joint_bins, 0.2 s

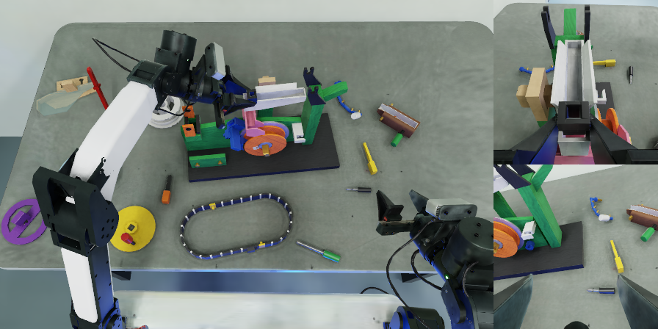R joints -4 26 31 -30 -18 10, 241 -267 202, 86 24 -44, 12 -95 -28, 69. L joints -19 118 111 -43 50 46, 450 17 218, 13 -86 -50, -99 -14 -2, 24. Camera -2 7 851, 43 2 -90, 2 -100 -1

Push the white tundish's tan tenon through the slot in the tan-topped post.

128 128 128 128 128 128 201 129 132 135 125 129 129 0
